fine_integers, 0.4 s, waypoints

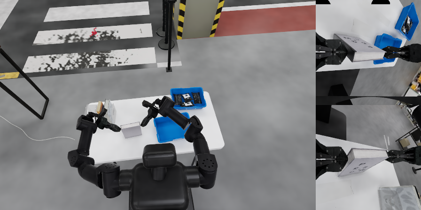R 479 108 178, -35 61 -71, 93 11 -36, 0. L 448 296 182, -13 -74 -66, -92 -15 35, 0. Camera -168 0 1443, 55 -2 -84, -6 -100 -2
47856,10782,17773,-16958,-16609,-2512,0,44785,29566,18236,18936,-13706,4608,0

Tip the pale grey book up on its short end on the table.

48584,11584,18312,-16673,-16468,-2267,0,45860,29123,18283,18715,-13532,4298,0
